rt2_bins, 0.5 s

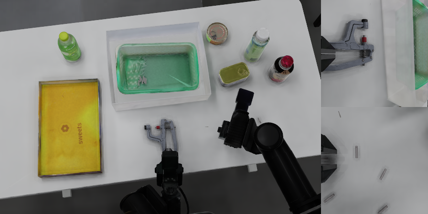R 406 -224 22, 9 -4 -100, -37 -93 0, 17. L 361 -18 28, 77 -4 -64, -6 -100 0, 2. Camera 144 24 1368, 27 -2 -96, -7 -100 0

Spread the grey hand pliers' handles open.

0 129 127 125 128 128 128 216 127 127 125 128 128 128 252
